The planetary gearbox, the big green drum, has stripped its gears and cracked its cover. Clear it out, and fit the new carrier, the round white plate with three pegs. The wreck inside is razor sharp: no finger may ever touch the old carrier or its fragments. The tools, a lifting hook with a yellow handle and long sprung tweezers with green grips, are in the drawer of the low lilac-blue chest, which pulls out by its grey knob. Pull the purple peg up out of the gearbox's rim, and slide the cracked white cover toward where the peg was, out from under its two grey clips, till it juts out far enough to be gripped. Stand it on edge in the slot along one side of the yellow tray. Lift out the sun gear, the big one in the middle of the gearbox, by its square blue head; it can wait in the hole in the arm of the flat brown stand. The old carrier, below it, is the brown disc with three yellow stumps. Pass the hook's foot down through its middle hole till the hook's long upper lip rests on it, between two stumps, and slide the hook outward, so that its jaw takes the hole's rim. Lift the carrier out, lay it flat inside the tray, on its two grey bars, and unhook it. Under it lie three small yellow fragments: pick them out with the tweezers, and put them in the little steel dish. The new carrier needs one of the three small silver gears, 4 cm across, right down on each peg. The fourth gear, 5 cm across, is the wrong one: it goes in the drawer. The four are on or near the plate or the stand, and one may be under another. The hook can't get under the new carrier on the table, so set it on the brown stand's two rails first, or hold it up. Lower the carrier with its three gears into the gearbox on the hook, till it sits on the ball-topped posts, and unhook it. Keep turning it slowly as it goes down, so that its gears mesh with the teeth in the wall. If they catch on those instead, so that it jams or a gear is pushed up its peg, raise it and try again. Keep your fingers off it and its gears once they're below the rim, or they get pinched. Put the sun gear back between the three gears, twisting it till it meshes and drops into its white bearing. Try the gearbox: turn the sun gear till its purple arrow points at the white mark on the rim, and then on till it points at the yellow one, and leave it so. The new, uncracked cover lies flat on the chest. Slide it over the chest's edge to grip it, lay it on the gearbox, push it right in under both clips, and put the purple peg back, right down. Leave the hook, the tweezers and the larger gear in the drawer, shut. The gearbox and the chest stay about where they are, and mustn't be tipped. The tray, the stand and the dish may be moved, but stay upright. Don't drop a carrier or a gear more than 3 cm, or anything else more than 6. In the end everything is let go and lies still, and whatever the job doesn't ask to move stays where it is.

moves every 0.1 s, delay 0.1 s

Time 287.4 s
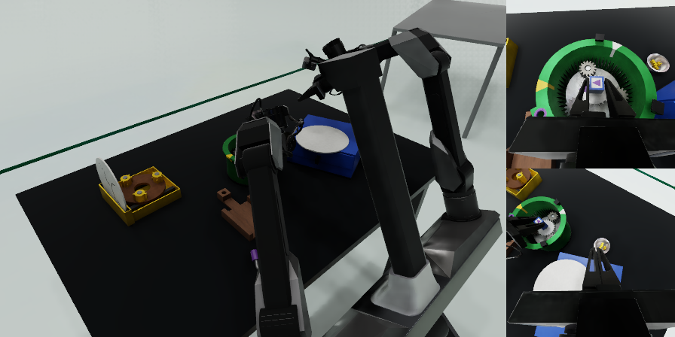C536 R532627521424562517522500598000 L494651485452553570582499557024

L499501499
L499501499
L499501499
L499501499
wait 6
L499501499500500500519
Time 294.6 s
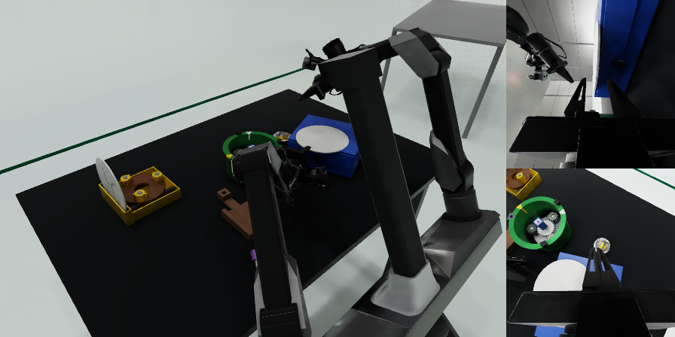C536 R532627521424562517522500598000 L539649474556500583501600499034

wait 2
L505500508501501501500
L508500515
L507500514
L508501511
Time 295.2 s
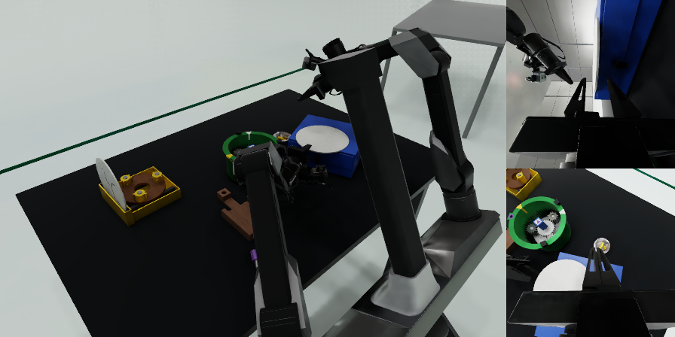C536 R532627521424562517522500598000 L540649478557500582500600500034

L507501510
L507500510
L505500507
L505500506
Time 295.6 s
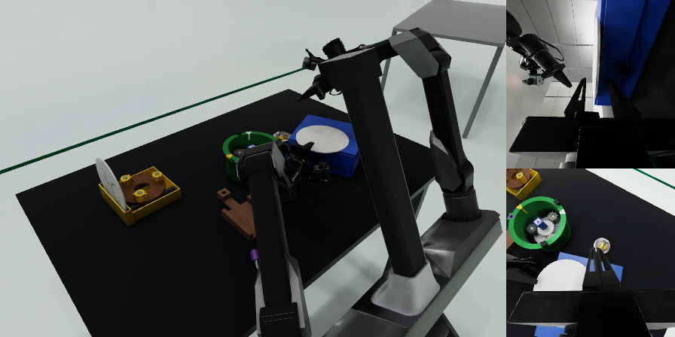C536 R532627521424562517522500598000 L542649482557500582501600500034

L505500506
L506500506
L505500506
L504500505
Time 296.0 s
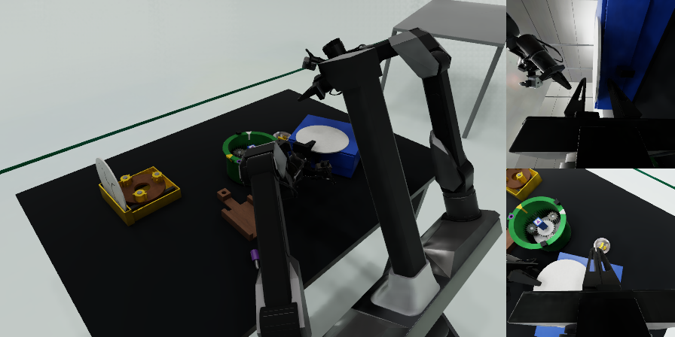C536 R532627521424562517522500598000 L544650484557500582501600500034

L503500503500500500466
L502499501501500500466
L501499501501500500481
hold
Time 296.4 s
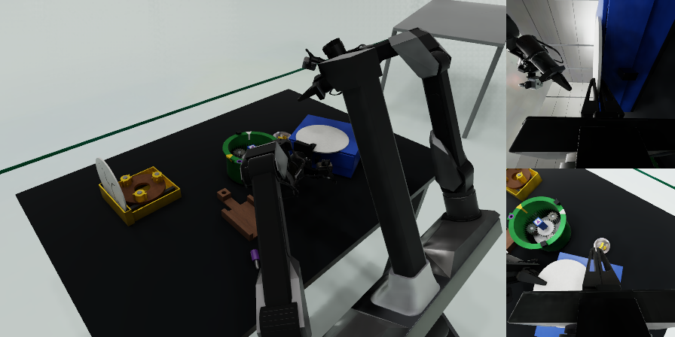C536 R532627521424562517522500598000 L545649485557499582501600501004

hold
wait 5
L498494496
L495487493
L491482491
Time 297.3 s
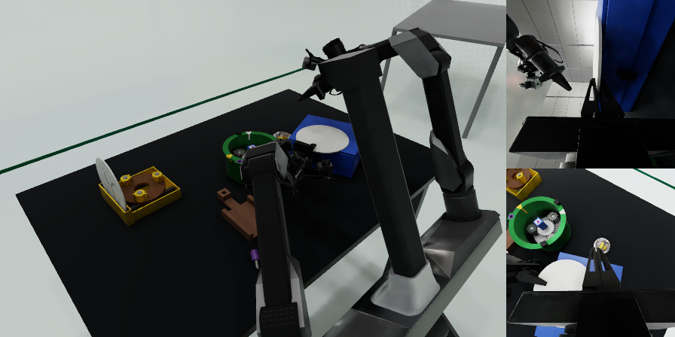C536 R532627521424562517522500598000 L544649483558500582500600500004

L487476491
L476474490
L467474489
L467477492
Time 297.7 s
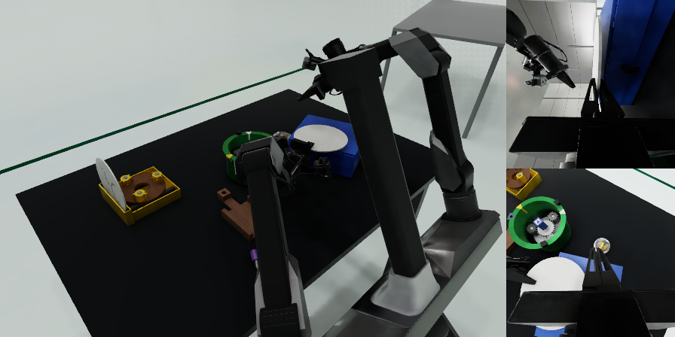C536 R532627521424562517522500598000 L538644479558501581500600498004

L467479491
L465481489
L462482488502500499497
L472485493
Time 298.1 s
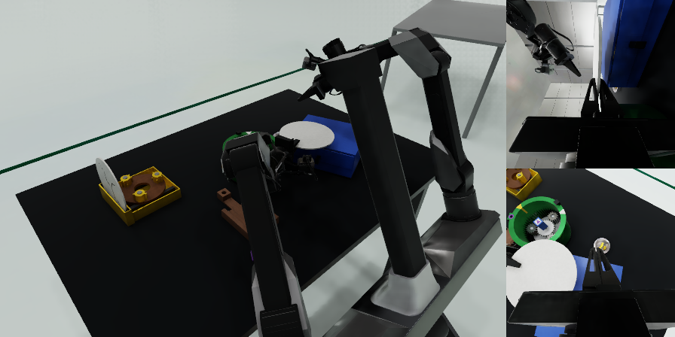C536 R532627521424562517522500598000 L526640475558501581500600499004

L473487493
L469489489
L460489488
L472489492
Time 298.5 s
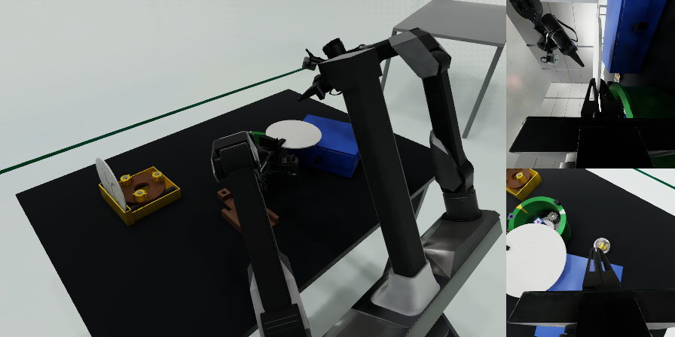C536 R532627521424562517522500598000 L515638472558500581501600499004

L474490492
L470493489
L460495487
L473494492
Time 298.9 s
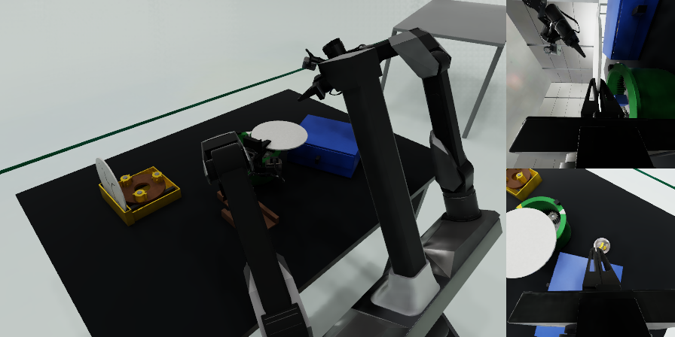C536 R532627521424562517522500598000 L506637469559500581501600500004

L475495492
L471497489
L463500488501500501497
L474500491
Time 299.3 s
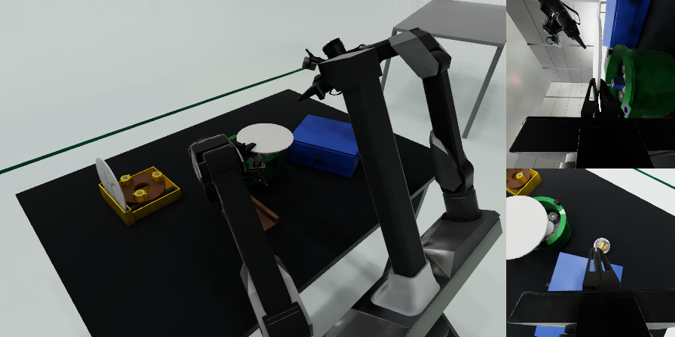C536 R532627521424562517522500598000 L496638465559499581501600500004

L479501494
L482502494
L481503494
L484502494
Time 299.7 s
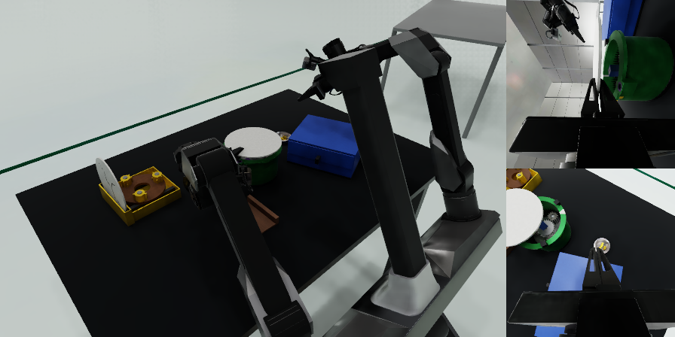C536 R532627521424562517522500598000 L487640462559499581501600500004

L488500496
L492501497
L495503498
L496505498
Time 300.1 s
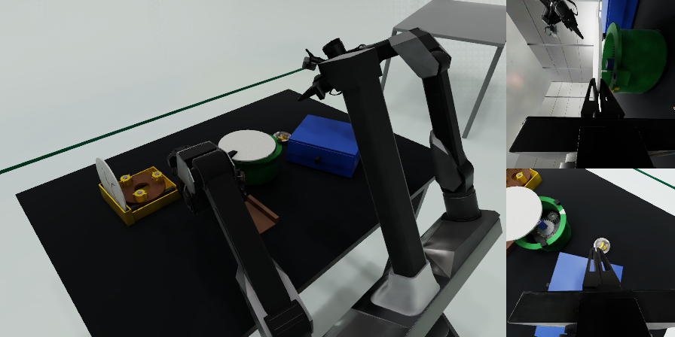C536 R532627521424562517522500598000 L484641461558499581501600500004

L496506498
L497505498500501501497
L497503499
L498499499
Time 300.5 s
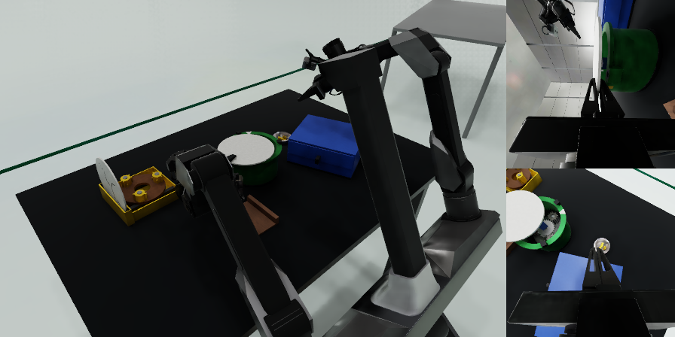C536 R532627521424562517522500598000 L483644460559500581501600499004

L498497499
L499497499
L499497499
L499496499
L499497499
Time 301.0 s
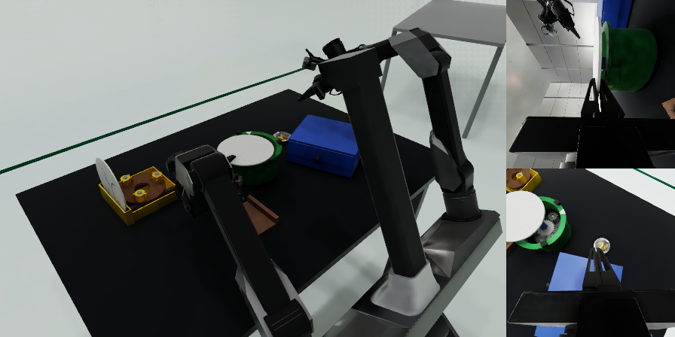C536 R532627521424562517522500598000 L483644460559500581501600499004

L499497500
L500498500
hold
hold
